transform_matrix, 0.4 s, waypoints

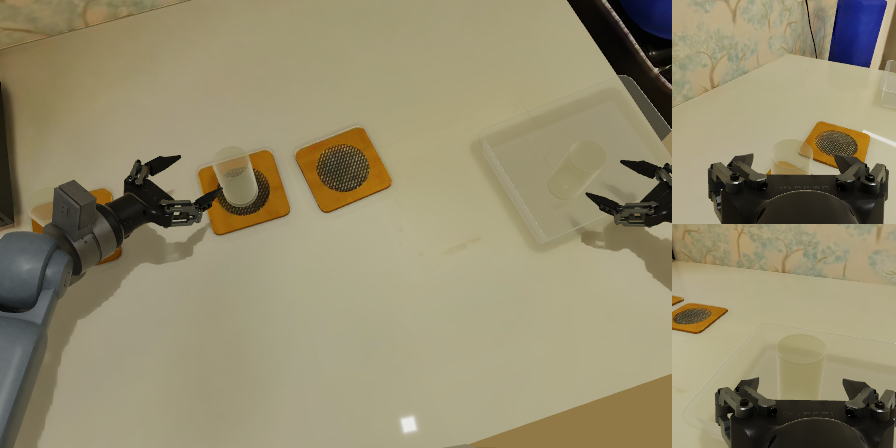R 475 -452 107, 76 44 -48, 50 -87 0, 90. L 580 208 175, 57 -68 -47, -76 -64 0, 89. Camera 128 82 976, 38 -8 -92, -20 -98 0
right matrix: 0.413 0.500 0.761 0.475 0.235 -0.866 0.442 -0.452 0.880 -0.004 -0.475 0.107; gripper: 0.090
left matrix: 0.303 -0.765 0.569 0.580 -0.359 -0.644 -0.675 0.208 0.883 0.000 -0.470 0.175; gripper: 0.089

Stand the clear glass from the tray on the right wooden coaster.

right matrix: 0.409 0.500 0.764 0.524 0.239 -0.866 0.439 -0.429 0.881 0.003 -0.474 0.082
left matrix: 0.300 -0.765 0.570 0.580 -0.360 -0.644 -0.675 0.208 0.883 -0.003 -0.469 0.175; gripper: 0.090
